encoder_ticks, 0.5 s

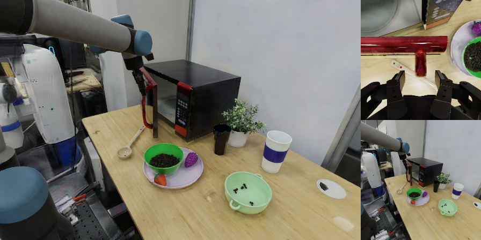R joints -162 -82 100 -116 -98 40, 508 273 260, 18 -8 -98, -39 -92 0, 50. Camera 60 -475 589, 59 65 -49, 74 -67 1
206,1116,3181,728,938,2506,50

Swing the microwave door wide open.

155,1240,2872,992,1012,2460,50
